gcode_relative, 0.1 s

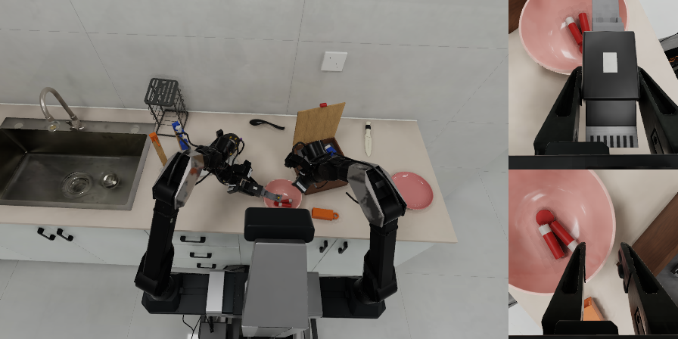R 361 -115 124, 29 37 -88, 82 -57 3, 25. L 319 50 138, -21 -79 -58, -94 32 -10, 37. Camera -172 47 1051, 53 0 -85, 2 -100 2

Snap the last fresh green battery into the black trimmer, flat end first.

T1 G91 G1 X8.5 Y-8.8 Z3.0 A-0.4 B1.3 C-3.2 S25.8
T2 G91 G1 X0.0 Y0.0 Z0.0 A0.0 B0.0 C0.0 S0.0
